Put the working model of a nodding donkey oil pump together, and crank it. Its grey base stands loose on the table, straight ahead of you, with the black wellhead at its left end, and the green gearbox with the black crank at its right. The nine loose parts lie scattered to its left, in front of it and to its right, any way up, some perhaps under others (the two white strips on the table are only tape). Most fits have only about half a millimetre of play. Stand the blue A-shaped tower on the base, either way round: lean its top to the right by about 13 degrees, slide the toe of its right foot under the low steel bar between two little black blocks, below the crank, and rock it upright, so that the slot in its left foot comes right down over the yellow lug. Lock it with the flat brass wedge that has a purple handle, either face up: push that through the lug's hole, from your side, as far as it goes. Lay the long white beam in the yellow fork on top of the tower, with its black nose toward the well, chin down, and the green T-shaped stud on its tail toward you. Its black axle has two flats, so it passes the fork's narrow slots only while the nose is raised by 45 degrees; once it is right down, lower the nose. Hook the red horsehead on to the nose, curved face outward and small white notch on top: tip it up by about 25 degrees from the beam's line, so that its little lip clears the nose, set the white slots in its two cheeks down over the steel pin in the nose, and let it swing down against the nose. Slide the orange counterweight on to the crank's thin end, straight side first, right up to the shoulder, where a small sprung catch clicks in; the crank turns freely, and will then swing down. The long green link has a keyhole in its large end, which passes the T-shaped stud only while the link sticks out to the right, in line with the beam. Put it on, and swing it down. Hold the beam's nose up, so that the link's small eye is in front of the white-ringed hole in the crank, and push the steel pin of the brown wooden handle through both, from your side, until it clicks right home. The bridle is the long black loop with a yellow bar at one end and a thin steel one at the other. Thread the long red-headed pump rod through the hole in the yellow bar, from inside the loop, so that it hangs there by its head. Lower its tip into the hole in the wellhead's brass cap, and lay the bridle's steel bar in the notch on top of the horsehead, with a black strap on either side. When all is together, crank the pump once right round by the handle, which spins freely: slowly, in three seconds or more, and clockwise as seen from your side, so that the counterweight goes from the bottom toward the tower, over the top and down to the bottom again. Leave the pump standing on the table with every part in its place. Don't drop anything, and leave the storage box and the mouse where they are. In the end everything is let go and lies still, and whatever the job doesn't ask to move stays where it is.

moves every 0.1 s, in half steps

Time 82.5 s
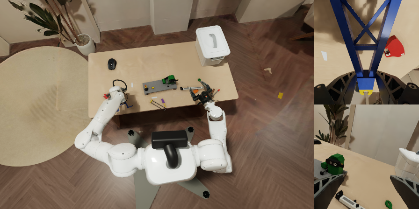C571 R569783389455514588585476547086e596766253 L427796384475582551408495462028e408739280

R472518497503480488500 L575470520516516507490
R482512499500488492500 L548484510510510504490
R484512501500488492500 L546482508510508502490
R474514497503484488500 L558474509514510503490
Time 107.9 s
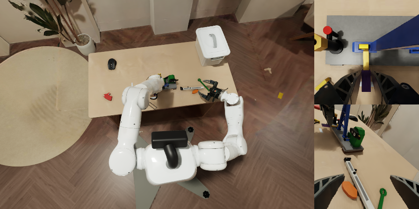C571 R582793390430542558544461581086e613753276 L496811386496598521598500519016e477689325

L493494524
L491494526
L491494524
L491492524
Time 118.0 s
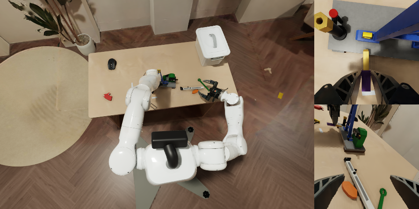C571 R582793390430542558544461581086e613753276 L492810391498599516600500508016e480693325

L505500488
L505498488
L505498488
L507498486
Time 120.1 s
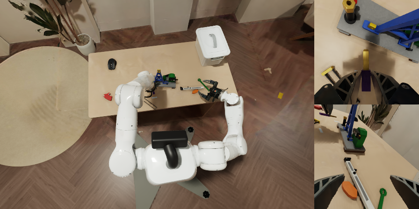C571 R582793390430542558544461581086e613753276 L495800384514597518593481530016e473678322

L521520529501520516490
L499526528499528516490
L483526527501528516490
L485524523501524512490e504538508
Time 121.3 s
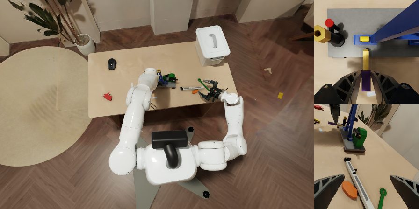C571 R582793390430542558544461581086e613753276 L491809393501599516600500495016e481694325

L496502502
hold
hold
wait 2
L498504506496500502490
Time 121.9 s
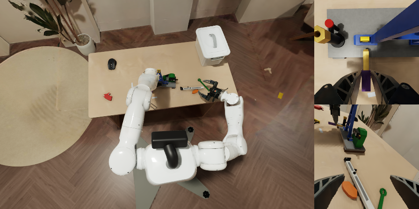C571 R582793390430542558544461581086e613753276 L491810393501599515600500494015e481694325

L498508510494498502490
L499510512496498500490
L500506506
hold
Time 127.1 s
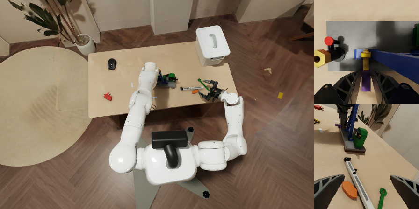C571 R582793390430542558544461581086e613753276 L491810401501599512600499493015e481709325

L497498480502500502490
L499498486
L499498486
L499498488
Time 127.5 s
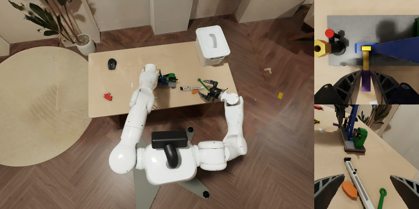C571 R582793390430542558544461581086e613753276 L490810398501599513600500493015e483703325

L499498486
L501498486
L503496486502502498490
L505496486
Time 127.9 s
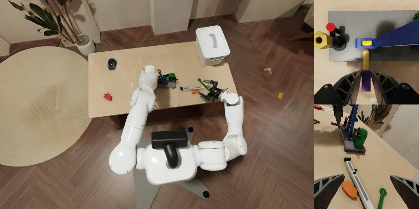C571 R582793390430542558544461581086e613753276 L490810396501599514600500493015e484699325

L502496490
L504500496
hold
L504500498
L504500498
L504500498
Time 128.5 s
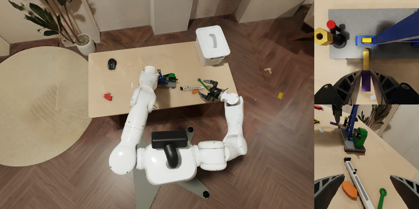C571 R582793390430542558544461581086e613753276 L490809395501599514600500492015e484698324

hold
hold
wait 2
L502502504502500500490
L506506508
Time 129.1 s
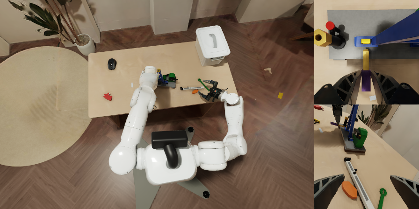C571 R582793390430542558544461581086e613753276 L490810396501599515600500492015e485698324

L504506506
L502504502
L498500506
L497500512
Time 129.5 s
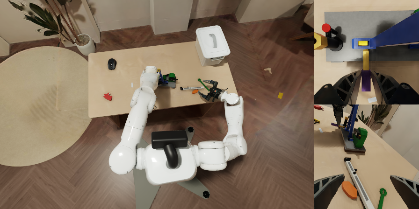C571 R582793390430542558544461581086e613753276 L491810397501599514600500492015e484700324

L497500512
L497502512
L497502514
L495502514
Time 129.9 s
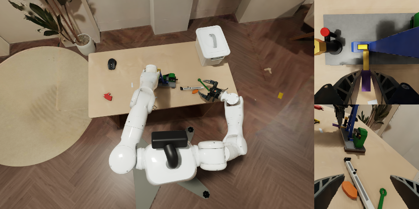C571 R582793390430542558544461581086e613753276 L492810398501599513600500492015e484703325

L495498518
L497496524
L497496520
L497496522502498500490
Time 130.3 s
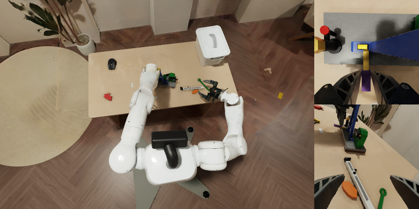C571 R582793390430542558544461581086e613753276 L492811400501599513600500492016e482707325

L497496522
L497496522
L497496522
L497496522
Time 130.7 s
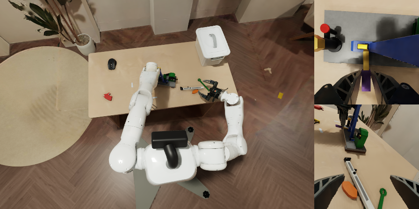C571 R582793390430542558544461581086e613753276 L492811402501599512600500492015e481713325

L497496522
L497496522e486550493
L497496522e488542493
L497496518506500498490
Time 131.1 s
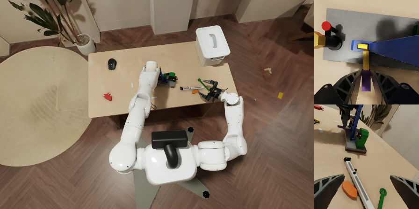C571 R582793390430542558544461581086e613753276 L492811405501599513600500492015e479721324

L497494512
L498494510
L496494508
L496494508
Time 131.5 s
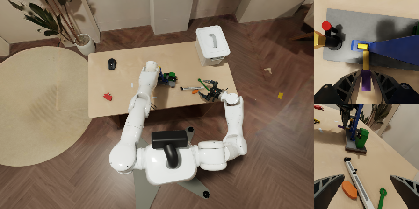C571 R582793390430542558544461581086e613753276 L492811405502599513600499492015e478721324

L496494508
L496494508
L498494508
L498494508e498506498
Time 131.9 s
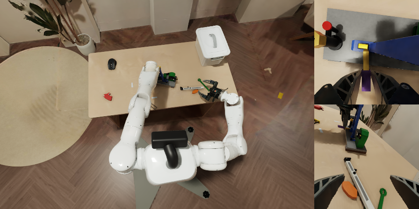C571 R582793390430542558544461581086e613753276 L492811405502599514600499492015e478720324

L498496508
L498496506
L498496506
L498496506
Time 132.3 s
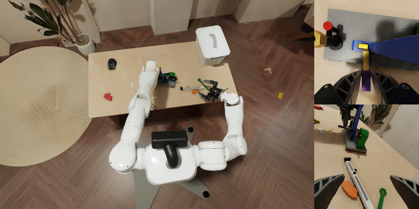C571 R582793390430542558544461581086e613753276 L492811405501599514600500492015e479720324

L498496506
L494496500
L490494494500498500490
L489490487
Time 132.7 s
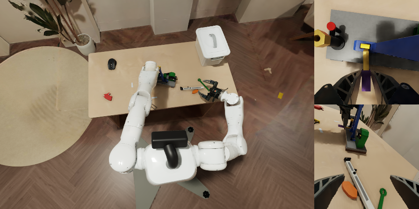C571 R582793390430542558544461581086e613753276 L491810405502599515600500493015e480714325

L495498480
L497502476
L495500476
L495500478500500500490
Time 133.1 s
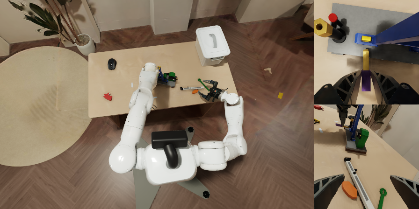C571 R582793390430542558544461581086e613753276 L490809402501599515600500493015e482706325

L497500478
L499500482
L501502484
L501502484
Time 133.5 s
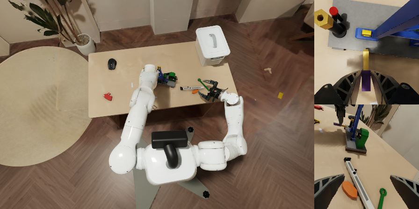C571 R582793390430542558544461581086e613753276 L490809399501599515600500493015e483701325

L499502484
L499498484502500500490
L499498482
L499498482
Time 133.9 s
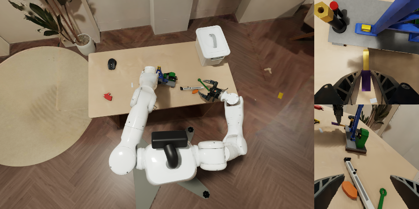C571 R582793390430542558544461581086e613753276 L490809397501599517600500493015e485697324

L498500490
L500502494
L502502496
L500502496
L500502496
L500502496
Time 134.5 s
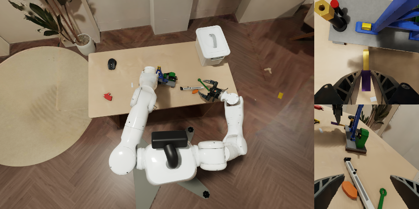C571 R582793390430542558544461581086e613753276 L490809396501599517600500493015e485696324

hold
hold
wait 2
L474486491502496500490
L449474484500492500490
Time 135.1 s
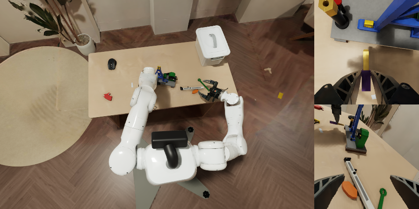C571 R582793390430542558544461581086e613753276 L489809395502599517600499493015e485695324

L433466483500488502490
L431466485500486502490
L433466481498488500490
L433466483500488500490
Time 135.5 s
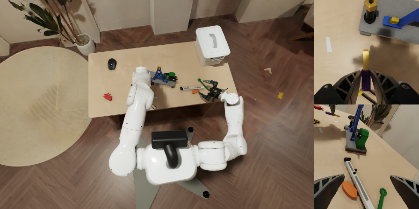C571 R582793390430542558544461581086e613753276 L475801390500599516600500502015e481684323

L431466483500488502490
L431468481498488502490e468460495
L431468481500488500490e468464493
L435468481500486498490
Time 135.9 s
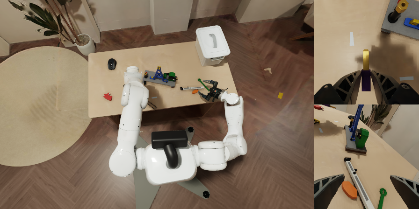C571 R582793390430542558544461581086e613753276 L464796387499599515600500509015e477678322

L435466481498488500490
L437468483500488502490
L458480490500492502490
L466484490500494500490
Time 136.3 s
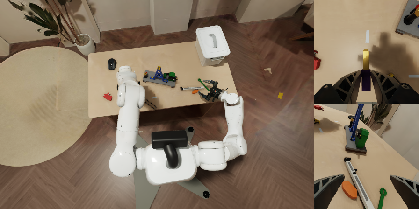C571 R582793390430542558544461581086e613753276 L453790383497599514599501516015e473673320

L466486490500494500490
L464484492500494500490e504494496
L472488493500494500490e508498498
L474490495
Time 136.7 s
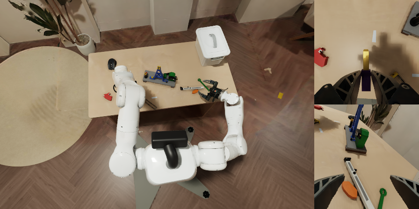C571 R582793390430542558544461581086e613753276 L448788382497599514598500519015e473671319

L480492495
L482492497500496500490
L482494495
L482492495e508502500
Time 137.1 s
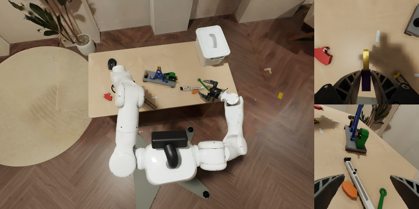C571 R582793390430542558544461581086e613753276 L445786381497599513598501520015e472670319

L484492495e510502500
L488498497
L494502498
hold
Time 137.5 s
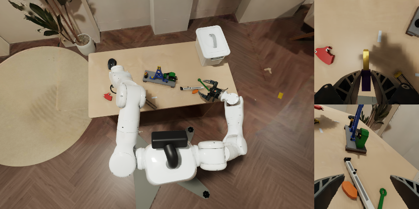C571 R582793390430542558544461581086e613753275 L443785381497599514598501521015e474671319

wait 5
R487492487495504514500
R473484475489508527500
R466484466486508533500
R466480466488508533500
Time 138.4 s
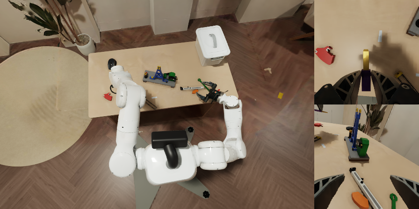C571 R578790386427534559553474581086e612755271 L443786380496599513598501521015e474671319

R466480466486510533500
R465480468486510533500
R463480470486510533500
R463480472485510531500
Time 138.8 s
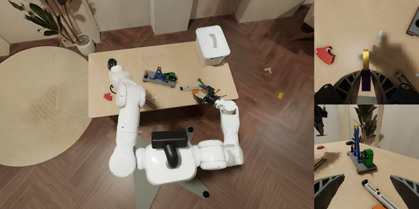C571 R571786380424522562563497578086e609758263 L443786380496599514598501521015e474671319

R463476472485510531492
R461474474483510531492
R459474478481512529490
R457472482481512529494
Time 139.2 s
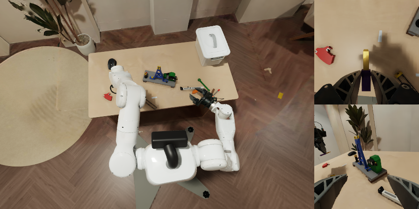C571 R562780375426513566567524570075e603762254 L443786380496599514598501521015e474671319

R451470486479512527489
R446470491477514523492
R438468501477514517486
R432468509477514513489
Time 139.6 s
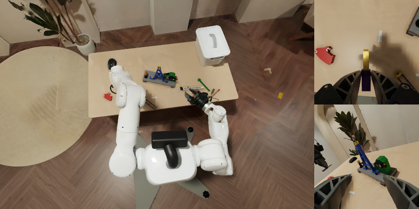C571 R553776374431515571569544558062e596766249 L443786381496599514598501521015e474671319

R443474509486508509494
R445478517490508502489
R441488527486512493490
R425482528486510493494
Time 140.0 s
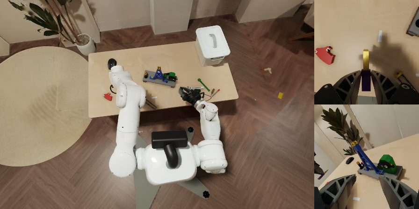C571 R540774379439525575574551544047e586770252 L443786381496599514598501521015e474671319

R451484516492504498500
R453492518496504494494
R447506530495508488494
R424500530495506488500e462510544
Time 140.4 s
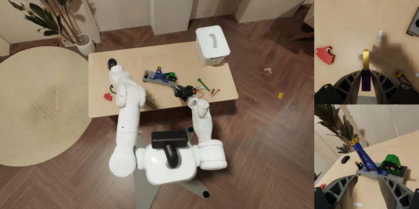C571 R530774384445533577580547537041e578773258 L443786380496599514598501521015e474671319

R453500520498504492500e487504529
R451506516500502490500
R447518526499506484500
R427516529499506484500
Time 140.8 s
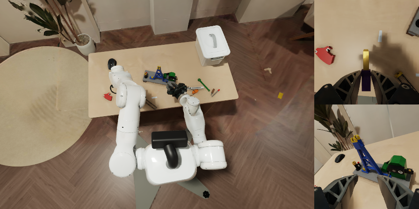C571 R520776389452538579586539533041e573774265 L443786380496599514598501521015e474671319

R453510516498502492500
R451512514500502492500e487498525
R447522524503506484500e481498531
R427526523503504482500
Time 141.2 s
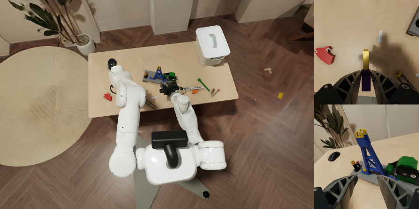C571 R511780393459542581590531530041e567774271 L443786380496599514598501521015e474671319

R453514514502502490500
R453516512502502490500
R449524520505504484500
R427530521507502484500
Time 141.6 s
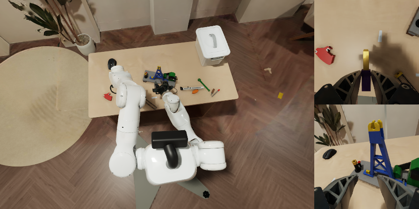C571 R502783396465543583593522528041e562773275 L443786380496599514598501521015e474671319

R455520514504502490500
R453522510502502490500
R449524518507504484500
R429530517507502484500
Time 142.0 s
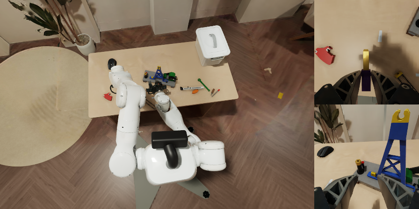C571 R491789400472542586596511526041e554771280 L443786380496599514598501521015e474671319

R455522512504502490500
R463522516502502490500
R465524526504502490500
R459522526504500490500
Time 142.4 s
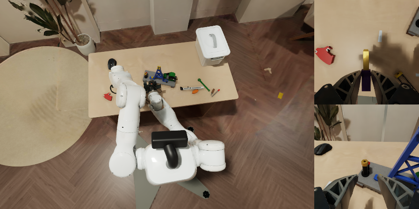C571 R484792404476541588597504525041e548768285 L443786380496599514598501521015e474671319

R471520519502502492500
R483512519
R493508522
R499506522e505488528
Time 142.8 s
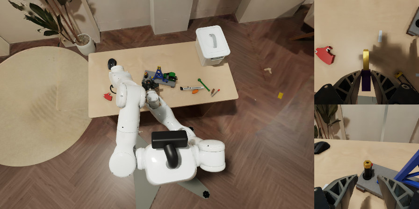C571 R480796408478541588597501524041e544765290 L443786380496599514598501521015e474671319

R499506518e507490524
R501504516
R499506514
R499504514
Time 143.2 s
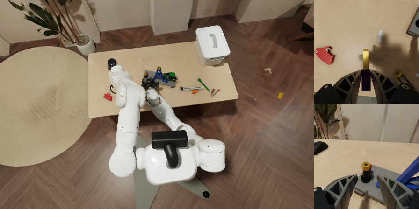C571 R481797411478541589597500524041e545764293 L443786380496599514598501521015e474671319

R497504514
R498500510
hold
hold
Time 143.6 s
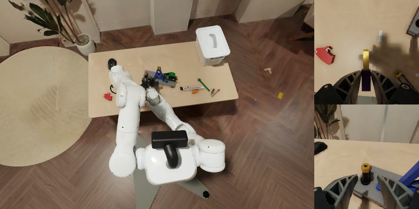C571 R480797413478541589597500524041e544762295 L443786380496599514598501521015e474671319

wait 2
R495508516
R493514528
R495514530500500498500
R495512524
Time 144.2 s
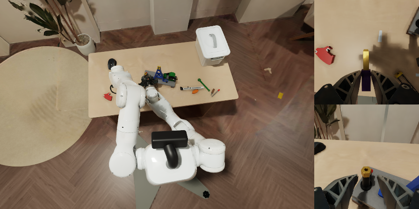C571 R479799418478541589597500524041e541759299 L443786380496599514598501521015e474671319

R495510518
R497508512
R498506510
R497506512
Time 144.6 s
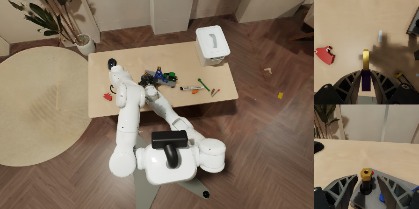C571 R478801420478541589597500524041e539756302 L443786380496599514598501521015e474671319

R497506514e497480522
R497506514e497480524
R501504512
R500504504
